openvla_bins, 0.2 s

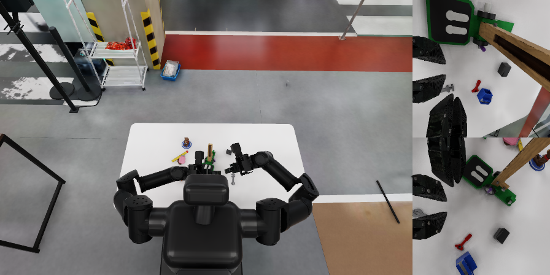R 143 206 1430, -27 28 92, 92 -22 33, 21. L 75 223 1448, 61 11 79, 80 -8 -60, 21. Camera 1384, 1 -54 -84

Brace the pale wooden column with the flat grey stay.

134 134 122 112 147 139 61 128 128 128 128 128 128 60
